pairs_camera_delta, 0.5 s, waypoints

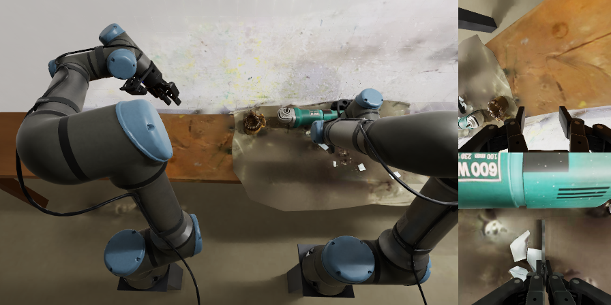R 435 -54 1123, -5 37 93, 100 -3 7, 6. L -214 -193 1003, 43 53 73, -81 -12 57, 51. Camera 953, -1 -53 -85

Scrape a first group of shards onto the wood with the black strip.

R: position x=-30 y=+0 z=-2 rotation rx=+0.1 ry=-2.6 rz=-1.4 grip=-3 | L: position x=+0 y=+0 z=+0 rotation rx=+0.0 ry=+0.0 rz=+0.0 grip=-1
